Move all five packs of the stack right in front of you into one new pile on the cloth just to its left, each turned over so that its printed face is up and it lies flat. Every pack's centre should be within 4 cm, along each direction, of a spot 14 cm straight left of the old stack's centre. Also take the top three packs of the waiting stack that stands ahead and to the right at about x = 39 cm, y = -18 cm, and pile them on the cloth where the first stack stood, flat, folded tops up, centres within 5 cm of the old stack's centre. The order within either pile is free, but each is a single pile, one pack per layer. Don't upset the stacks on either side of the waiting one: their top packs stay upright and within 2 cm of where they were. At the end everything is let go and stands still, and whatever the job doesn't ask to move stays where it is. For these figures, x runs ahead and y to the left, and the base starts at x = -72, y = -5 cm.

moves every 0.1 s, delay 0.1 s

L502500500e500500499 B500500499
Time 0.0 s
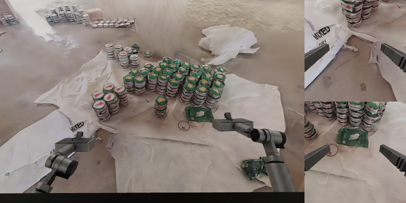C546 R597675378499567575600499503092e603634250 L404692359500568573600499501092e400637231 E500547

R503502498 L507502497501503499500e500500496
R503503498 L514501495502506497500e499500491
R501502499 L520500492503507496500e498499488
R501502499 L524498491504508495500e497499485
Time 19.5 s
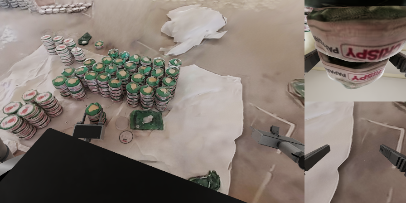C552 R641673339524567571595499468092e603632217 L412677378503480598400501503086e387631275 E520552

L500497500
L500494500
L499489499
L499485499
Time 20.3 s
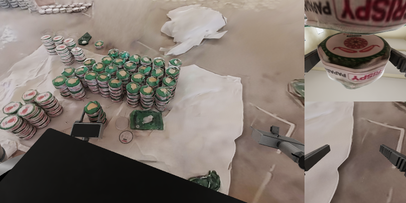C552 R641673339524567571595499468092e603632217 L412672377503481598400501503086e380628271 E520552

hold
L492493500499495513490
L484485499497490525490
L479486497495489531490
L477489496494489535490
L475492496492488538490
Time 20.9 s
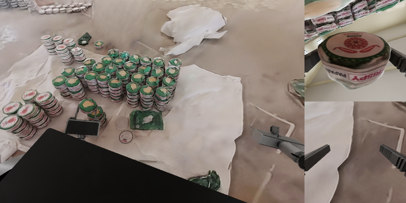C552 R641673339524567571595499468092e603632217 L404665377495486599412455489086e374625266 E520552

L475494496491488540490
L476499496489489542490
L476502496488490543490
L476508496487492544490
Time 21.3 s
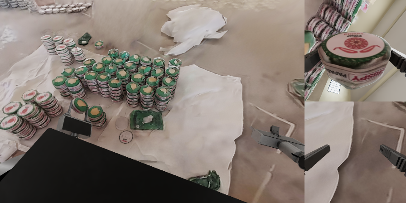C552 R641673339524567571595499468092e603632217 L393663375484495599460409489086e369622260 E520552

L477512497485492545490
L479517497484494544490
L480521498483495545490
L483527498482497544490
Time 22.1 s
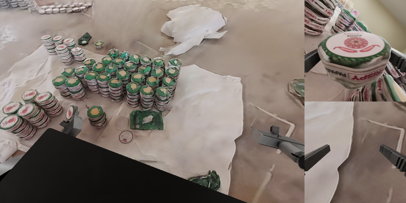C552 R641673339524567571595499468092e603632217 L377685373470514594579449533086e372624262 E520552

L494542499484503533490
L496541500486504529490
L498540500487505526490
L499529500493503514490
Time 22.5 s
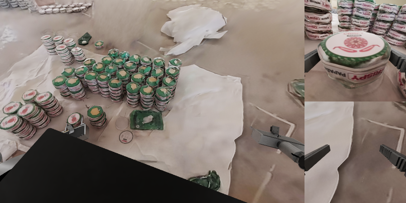C552 R641673339524567571595499468092e603632217 L375703373468520593594497533086e379628268 E520552

L500517501
L500510501
L502507501
L500504500500500500514
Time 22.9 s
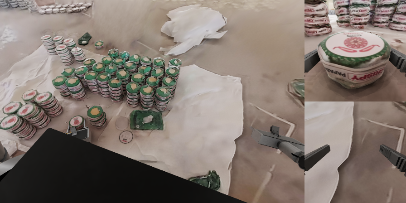C552 R641673339524567571595499468092e603632217 L375708374468520593594500533086e384630272 E520552

L500501500500500500507
hold
hold
hold
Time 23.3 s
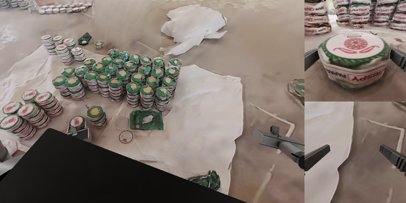C552 R641673339524567571595499468092e603632217 L375708374468520593594500533093e384630271 E520552

hold
L502501495
L504500490
L507497479
L510494470
L514491464
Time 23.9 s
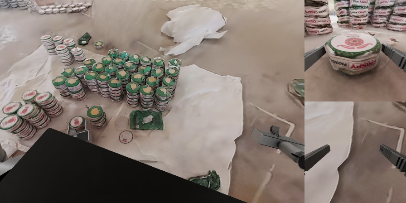C552 R641673339524567571595499468092e603632217 L378706366468520593594500533093e382629265 E520552

L518487461500501500500
L525480471501506501500
L532474484502511501500
L534472492503512501500
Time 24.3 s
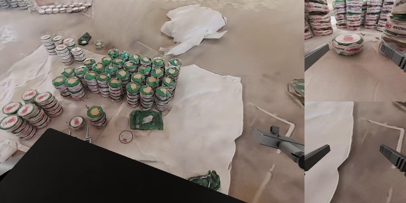C552 R641673339524567571595499468092e603632217 L388699355474519595596499527093e378627255 E520552

L533470498504512501500
L531472503503512500500
L530473509502511500500
L529474512503511501500
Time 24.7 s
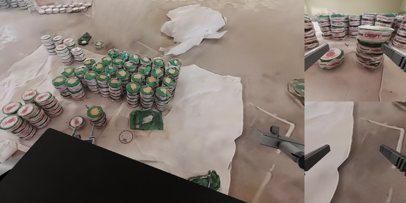C552 R641673339524567571595499468092e603632217 L402685355490513599600499510093e371622253 E520552

L528475513503511500500
L516486508502506500500
L503497502
hold
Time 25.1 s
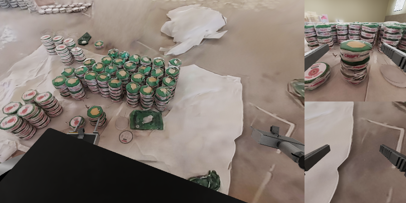C552 R641673339524567571595499468092e603632217 L411677359503509600600500497093e368621257 E520552

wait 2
L501507507506500500500
L501514515512500499500
L502515520513500500500
L502512525513500500500
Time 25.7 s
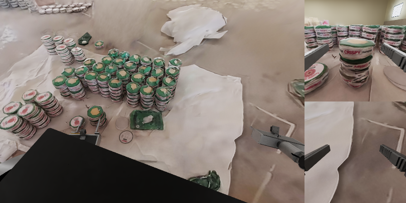C552 R641673339524567571595499468092e603632217 L410682364503496600600500497093e376626262 E520552

L503509526509500500500
L503505526506500500500
L503500521504500499500
L501501515
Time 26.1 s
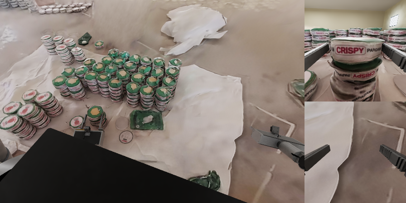C552 R641673339524567571595499468092e603632217 L411685374503486599600499497093e389632272 E520552

L501499511
L501500508
L500501504500500500460
L500500501500500500460
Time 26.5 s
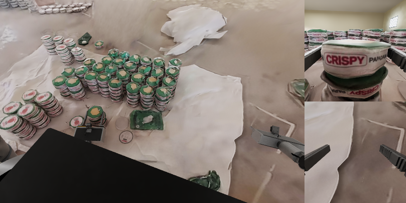C552 R641673339524567571595499468092e603632217 L411684377503485599600500497086e392632276 E520552

L500500500500500500461
L500501500500500500461
L500501501500500500461
L500497500
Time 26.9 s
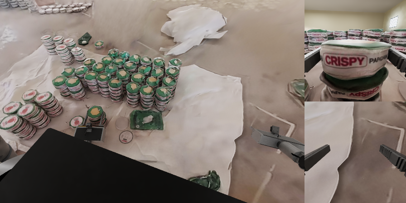C552 R641673339524567571595499468092e603632217 L411684377503485599600500497086e391632275 E520552

L500494500
L500489500
L499485500
L498492499
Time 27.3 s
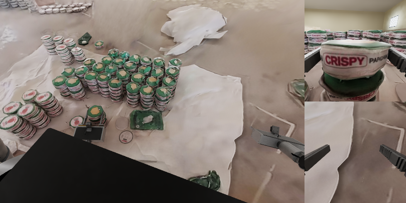C552 R641673339524567571595499468092e603632217 L412680377503487599600499497086e387631273 E520552

hold
hold
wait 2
L494493500498500488490
L487486500497500475490
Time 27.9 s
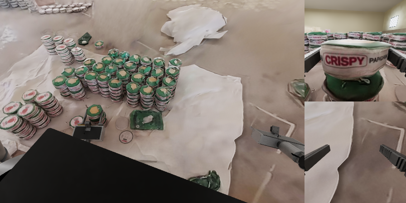C552 R641673339524567571595499468092e603632217 L411678377502487599600491497086e383630271 E520552

L481487498497499469490
L480488497497499465490
L479491497498498462490
L478494497499497459490
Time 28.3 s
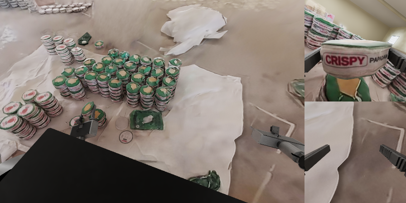C552 R641673339524567571595499468092e603632217 L403672376494492600581441500086e374626267 E520552

L478497498500497457490
L478499498500496455490
L478503498501496454490
L478506497503495453490
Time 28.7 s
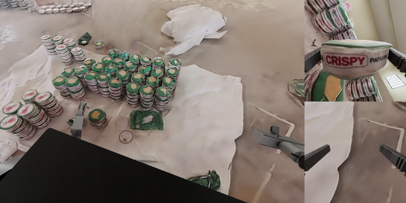C552 R641673339524567571595499468092e603632217 L393672376485499599522403502086e370623265 E520552

L479509498505494453490
L479513498505493453490
L481516498506493454490
L482519498507493455490
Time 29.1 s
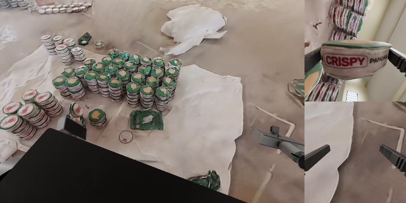C552 R641673339524567571595499468092e603632217 L384676375476505597451413492086e369623264 E520552

L484522499507493457490
L486523499508493459490
L488524499508493462490
L490526499507493464490
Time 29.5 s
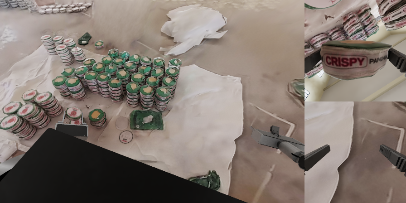C552 R641673339524567571595499468092e603632217 L377686375471511595411461477086e373625264 E520552

L493526499507494469490
L494526499507494473490e517510504
L497521500503497485490
L500516500
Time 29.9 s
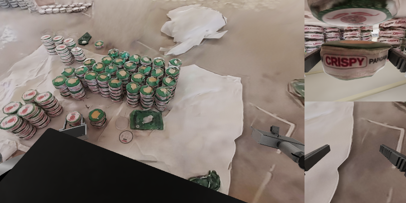C552 R641673339524567571595499468092e603632217 L375697374468515593405499468086e378628266 E520552

L501511500
L500507500
L500504500501500500514
L500502500501500500507
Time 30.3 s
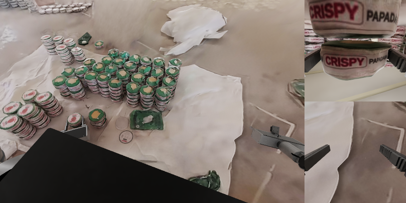C552 R641673339524567571595499468092e603632217 L375699374468514594405500468087e381629268 E520552

hold
hold
hold
hold
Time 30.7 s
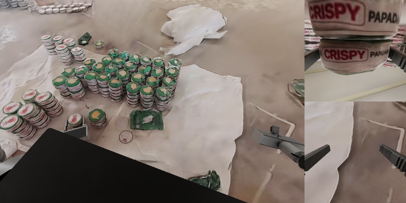C552 R641673339524567571595499468092e603632217 L375699375468514594405500468093e381629267 E520552

L502500495
L504499490
L507497479
L510494470
L515493464499501500500
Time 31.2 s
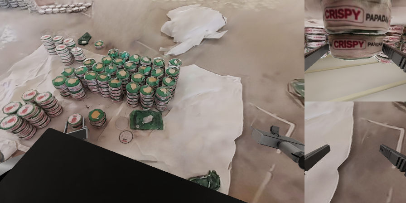C552 R641673339524567571595499468092e603632217 L378697367468514594405500468093e380628262 E520552

L519491459499502500500
L531493471502508501500
L542496483503514501500
L544496496503515500500
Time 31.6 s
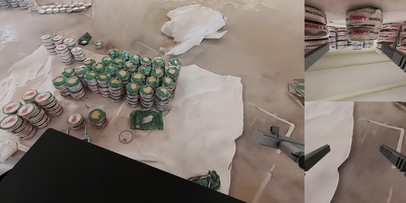C552 R641673339524567571595499468092e603632217 L391694354479511597402500479093e379627254 E520552

L543497503503515500500
L541497511504515500500
L539497516503514500500
L522498510502508500500
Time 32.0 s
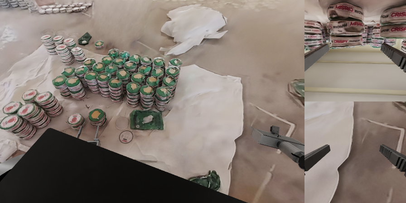C552 R641673339524567571595499468092e603632217 L409692358501506600400501501093e379627257 E520552

L505500503
hold
hold
hold
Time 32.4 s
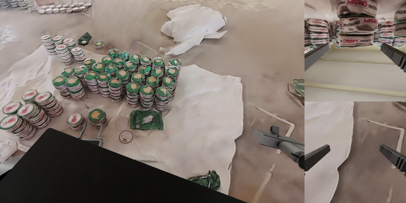C552 R641673339524567571595499468092e603632217 L411692359503506600400501503093e379628259 E520552

L500501507
L500502515
L500502521
L500502525500499501500
L501501525
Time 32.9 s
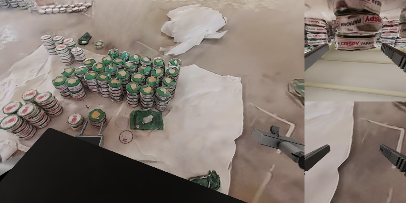C552 R641673339524567571595499468092e603632217 L411693365503506600400501503093e380629263 E520552

L501501523
L501501519
L501500516
L500500511
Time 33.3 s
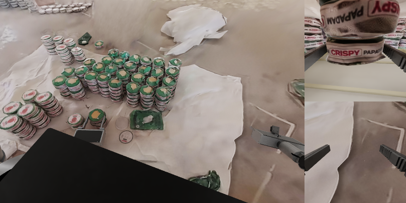C552 R641673339524567571595499468092e603632217 L411693375503505600400499503093e382630269 E520552

L500500508
L500501504500500500460
L500501501500500500460
L500501500500500500460
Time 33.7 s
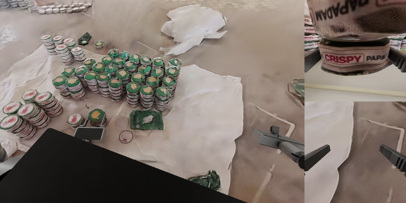C552 R641673339524567571595499468092e603632217 L411693377503505600400500503088e383630271 E520552

L500501500500500500460
L500500500500500500460
L500497500
L500494500
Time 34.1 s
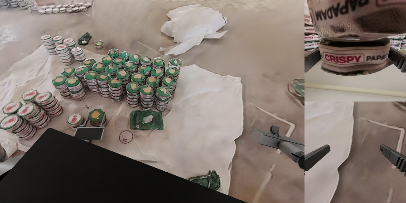C552 R641673339524567571595499468092e603632217 L411692377502506600400500502088e382629270 E520552

L500489500
L500484500
L499491499
hold
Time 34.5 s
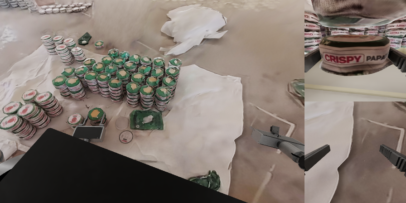C552 R641673339524567571595499468092e603632217 L411688377503506600400500503088e379628268 E520552

hold
hold
hold
L495492500500500513490
L490484500501499525490
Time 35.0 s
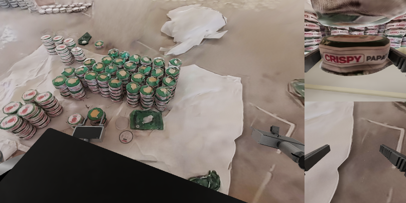C552 R641673339524567571595499468092e603632217 L411687377502507600400491503088e378627267 E520552

L486484498501498531490
L486485498501498535490
L484487498500497538490
L483488498500497541490
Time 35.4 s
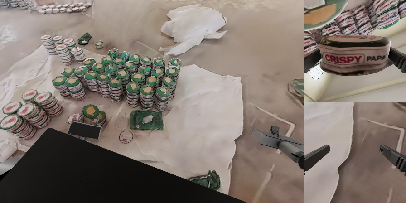C552 R641673339524567571595499468092e603632217 L404680377496505600420441500088e374626263 E520552

L482490498499496543490
L481492498498496545490
L481495498497495546490
L481497498496495547490
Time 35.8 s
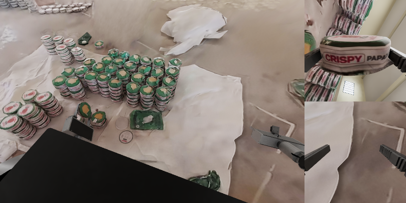C552 R641673339524567571595499468092e603632217 L396676376488502599477403499088e374625260 E520552

L481500498494495547490
L480502498494494547490
L481505498493494546490
L481508498492494544490
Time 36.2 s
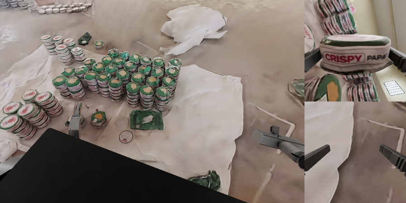C552 R641673339524567571595499468092e603632217 L387676375479499598548413509088e376626259 E520552

L482510499492494543490
L483512499491494541490
L484514499491494538490
L485515499491494536490
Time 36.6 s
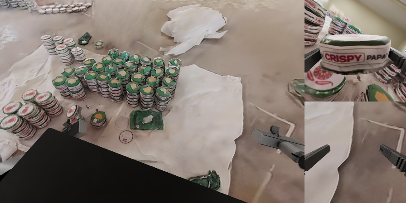C552 R641673339524567571595499468092e603632217 L379681375472496596589461524088e382629261 E520552

L487516499492495531490
L489517499492495527490
L494516500495497515490
L500515501
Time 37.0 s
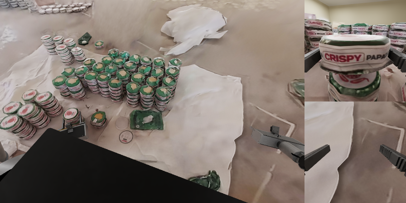C552 R641673339524567571595499468092e603632217 L374687374467495594595498533088e387631265 E520552

L501511501
L501507500
L500503500501500500514
L500501500501500500505
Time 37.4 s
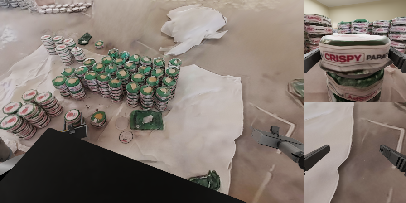C552 R641673339524567571595499468092e603632217 L374691374467495594594499533088e392632270 E520552

hold
hold
hold
hold
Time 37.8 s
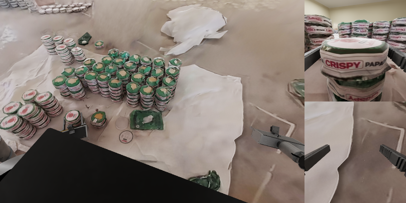C552 R641673339524567571595499468092e603632217 L374691375467494594594499533093e392633270 E520552

L502500495
L504500490
L507497479
L510494471
L515494463498501500500
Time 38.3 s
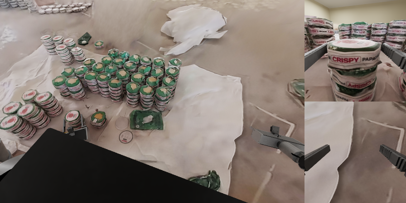C552 R641673339524567571595499468092e603632217 L377689367467494594594499533093e390632262 E520552

L520493458497503500500
L531500468494508498500
L539509480490513498500
L543512491489515498500
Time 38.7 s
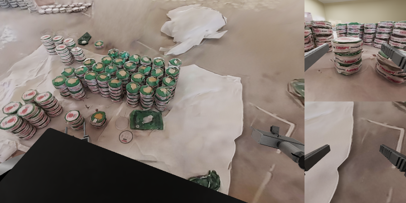C552 R641673339524567571595499468092e603632217 L391688354478503597597499522093e384628248 E520552

L543510500489515498500
L540511506488515499500
L540510512489515500500
L522507507494509500500
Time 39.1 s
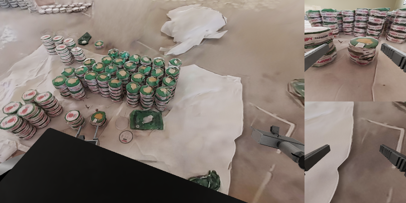C552 R641673339524567571595499468092e603632217 L409693356501520598600500499093e377624246 E520552

L505502502
hold
hold
hold
